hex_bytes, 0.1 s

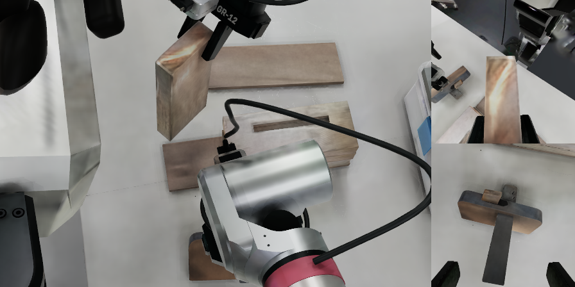R 47 822 190, 1 100 0, 96 -1 29, 85. L -18 680 418, -47 73 -49, -75 -4 66, 28. Camera 988, 0 93 38, 100 0 0

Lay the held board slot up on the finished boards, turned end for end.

81182B7B880680663D0007AE7CF7EF84C8C76B5D8B
